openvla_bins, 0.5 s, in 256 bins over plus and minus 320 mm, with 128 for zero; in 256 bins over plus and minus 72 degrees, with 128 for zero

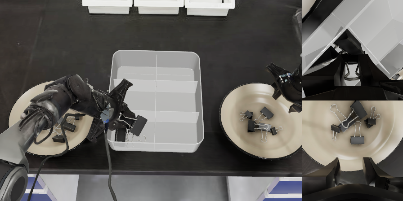R 334 4 887, 4 33 94, -64 -72 28, 35. L -63 48 902, 50 28 82, 54 -84 -4, 18. Camera 853, 1 -53 -84

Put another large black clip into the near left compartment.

128 128 128 128 128 128 99 128 128 127 128 128 128 0
